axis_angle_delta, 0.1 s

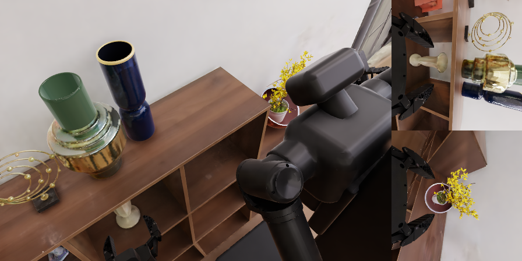R 256 -408 291, 77 24 -58, 23 -97 -10, 105. L 233 530 327, 96 -17 -22, -14 -98 11, 105. Camera -165 514 1142, 53 -34 -78, -60 -80 -5

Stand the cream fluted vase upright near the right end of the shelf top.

right position: -0.1 0.2 -1.9; rotation: 0.68 0.38 0.63 0.7
left position: 0.7 0.1 -2.0; rotation: -0.17 -0.87 0.47 1.8
